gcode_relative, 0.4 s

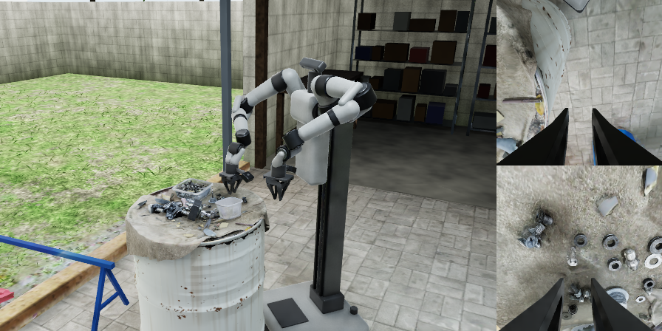R 376 11 55, 2 0 -100, 86 52 2, 25. L 277 294 131, 0 1 -100, -59 81 1, 21. Camera 896 1711 823, -31 -89 -34, -94 33 0

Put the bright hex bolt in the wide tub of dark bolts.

T1 G91 G1 X-1.1 Y0.3 Z-4.8 A0.0 B0.1 C0.1 S25.1
T2 G91 G1 X0.0 Y0.0 Z0.0 A0.0 B0.0 C0.0 S20.8
